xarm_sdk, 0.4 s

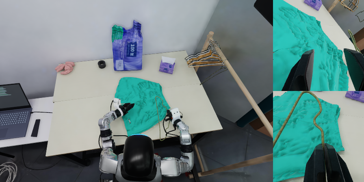R 358 -178 107, 82 40 -42, 44 -90 0, 3. L 384 71 133, 70 -69 -20, -41 -62 67, 41. Camera -93 5 1058, 53 3 -85, 6 -100 0
right.set_servo_cartesian([358.3, -178.0, 107.0, 179.3, -65.4, 26.6])
right.set_gripper_position(32)
left.set_servo_cartesian([383.8, 71.2, 133.2, 106.7, -45.7, 33.4])
left.set_gripper_position(424)

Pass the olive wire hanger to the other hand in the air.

right.set_servo_cartesian([386.6, -151.1, 131.9, 169.7, -69.2, 51.9])
right.set_gripper_position(0)
left.set_servo_cartesian([388.8, 22.5, 155.3, 98.3, -31.2, 29.8])
left.set_gripper_position(417)
